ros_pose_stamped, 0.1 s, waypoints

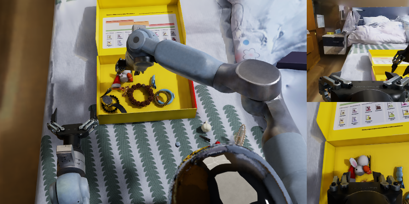R 694 11 65, 31 15 -94, -18 -96 -21, 53. L 545 205 179, 96 -14 -24, -15 -99 -1, 103. Camera -41 104 1223, 46 -12 -88, -25 -97 0
right_pose: {position: {x: 0.6941, y: 0.0113, z: 0.0648}, orientation: {x: -0.979, y: 0.105, z: -0.150, w: 0.094}}
right_gripper: {position: 0.0532}
left_pose: {position: {x: 0.5451, y: 0.2053, z: 0.1794}, orientation: {x: 0.784, y: -0.064, z: 0.617, w: 0.041}}
left_gripper: {position: 0.1034}

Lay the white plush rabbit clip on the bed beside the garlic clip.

right_pose: {position: {x: 0.6987, y: 0.0130, z: 0.0381}, orientation: {x: -0.979, y: 0.105, z: -0.148, w: 0.092}}
right_gripper: {position: 0.0539}
